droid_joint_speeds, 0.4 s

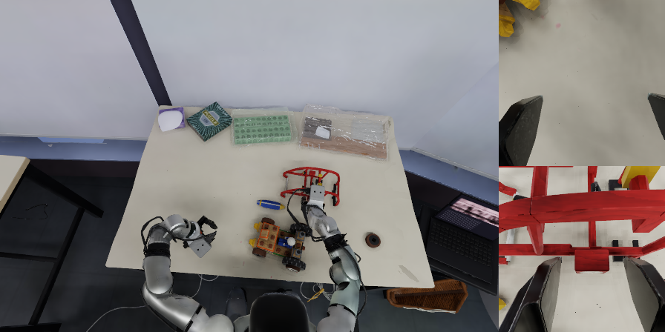R joints -69 -35 47 40 90 35 -36, 453 -162 62, 71 -9 -70, -14 -99 -1, 48. L joints -94 80 -102 34 -24 -63 -65, 280 219 115, 5 -39 -92, -64 69 -33, 80. Camera 71 60 1021, 48 2 -88, 4 -100 0

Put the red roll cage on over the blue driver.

[0.02, 0.00, 0.00, -0.03, 0.01, -0.03, -0.03, 0.89, 0.00, 0.00, 0.00, 0.00, 0.00, 0.00, 0.00, 0.00]
